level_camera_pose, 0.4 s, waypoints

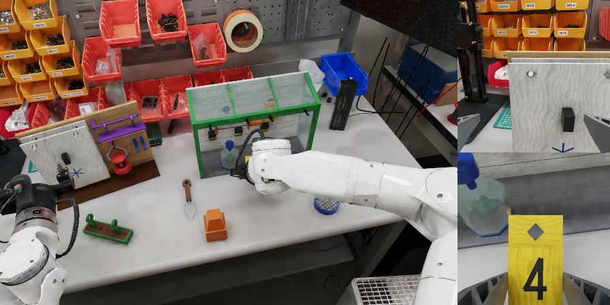R 48 711 581, -8 79 61, 100 4 7, 41. L -469 563 477, -40 16 90, 91 0 41, 82. Camera 774, -3 73 69, 100 3 0
R512678395492579561600504507041 L383641369460516590591500541082

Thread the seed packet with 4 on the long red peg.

R519672404489557581599505511000 L383641370459515590591499541083
